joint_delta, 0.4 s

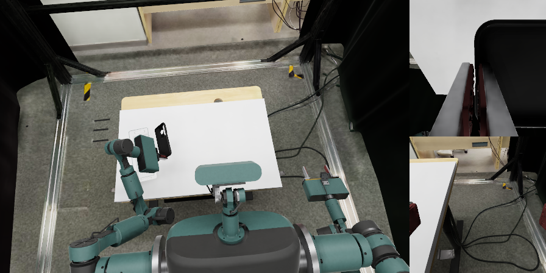R joints 101 -92 77 125 -30 -26 -156, 315 -420 171, 92 0 -39, -1 -100 -3, 86. L joints -157 -116 87 -110 -9 122 -109, 434 228 152, 10 -56 -82, 99 16 1, 2. Camera 32 56 1288, 39 -1 -92, -8 -100 -2

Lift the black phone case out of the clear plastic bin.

L530425326518286411575498
